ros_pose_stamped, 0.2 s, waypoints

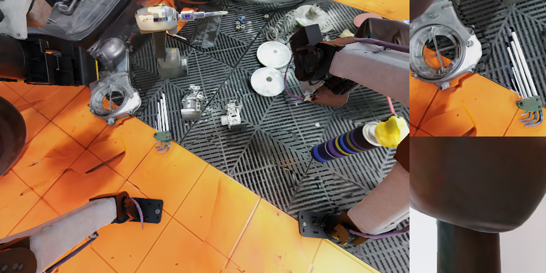R 460 -326 136, 37 -85 -38, 90 43 -10, 94. L 279 357 311, 49 2 -87, 1 -100 -1, 94. Camera 78 61 563, 31 6 -95, 7 -100 -3
right_pose: {position: {x: 0.4604, y: -0.3258, z: 0.1360}, orientation: {x: 0.417, y: 0.717, z: -0.332, w: 0.450}}
right_gripper: {position: 0.0944}
left_pose: {position: {x: 0.2786, y: 0.3569, z: 0.3108}, orientation: {x: -0.967, y: -0.004, z: -0.253, w: 0.007}}
left_gripper: {position: 0.0944}

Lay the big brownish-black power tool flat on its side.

right_pose: {position: {x: 0.4570, y: -0.3301, z: 0.1315}, orientation: {x: 0.404, y: 0.721, z: -0.350, w: 0.440}}
